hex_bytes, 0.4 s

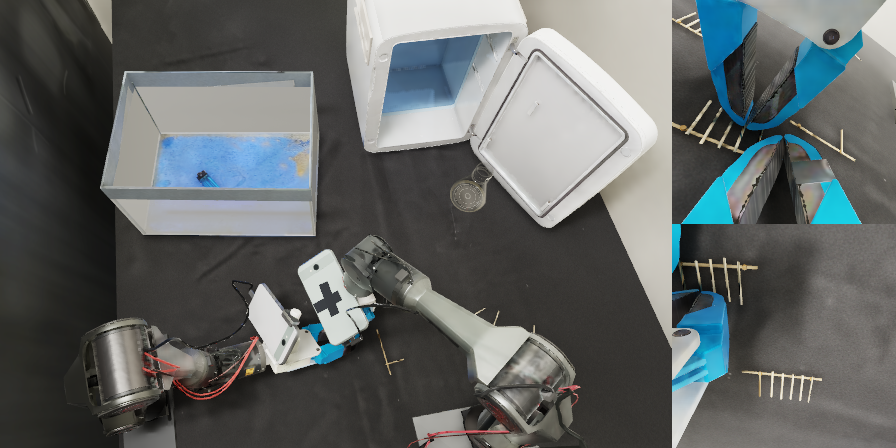R 59 956 172, -5 100 -3, -40 1 92, 1. L 45 949 126, 84 46 28, 50 -46 -74, 0. Camera 968, 1 93 36, 100 -1 0

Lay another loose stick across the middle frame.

80781880A800800800FFF800800800800800800FFF
